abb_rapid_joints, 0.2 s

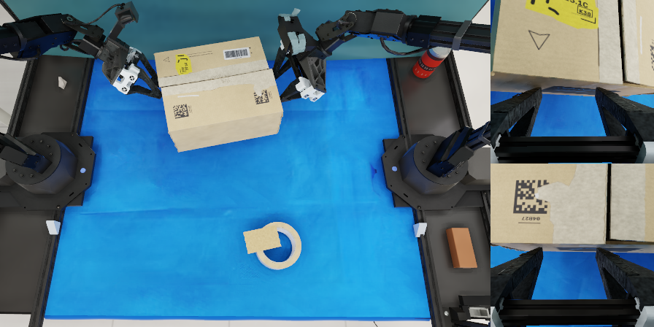R joints -38 -6 29 46 47 -78, 152 -88 162, -18 64 -75, 97 25 -2, 56. L joints 57 -13 47 -61 57 67, 158 188 158, -21 -74 -64, -84 -21 51, 55. Camera -264 -12 788, 35 0 -94, 0 -100 0
T_ROB_R: MoveAbsJ [-37.5,-5.6,28.5,45.9,47.5,-77.8], vmax, fine, tool0;
T_ROB_R: g_MoveTo 55.6;
T_ROB_L: MoveAbsJ [56.8,-12.8,47.1,-61.0,56.7,67.5], vmax, fine, tool0;
T_ROB_L: g_MoveTo 55.1;

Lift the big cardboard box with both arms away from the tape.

T_ROB_R: MoveAbsJ [-35.7,-3.1,31.1,52.0,42.5,-85.6], vmax, fine, tool0;
T_ROB_L: MoveAbsJ [57.5,-6.3,51.0,-68.3,53.4,77.1], vmax, fine, tool0;
